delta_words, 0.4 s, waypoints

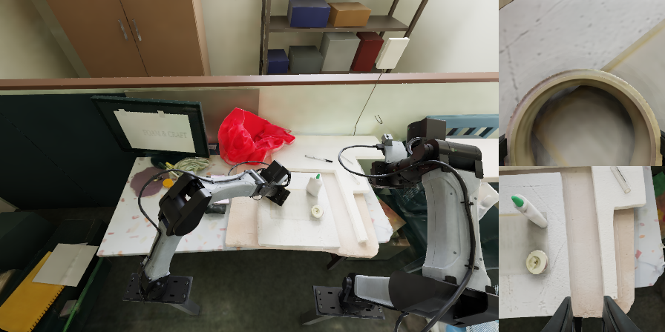R 377 496 370, 2 89 46, 100 1 -5, 21. L 117 739 488, 37 82 43, 76 0 -65, 86. Camera 814, 1 76 65, 100 -1 0

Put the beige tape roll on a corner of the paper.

R down 1 tipaway 0 open 1 L left 1 down 3 tipaway 0 open 12
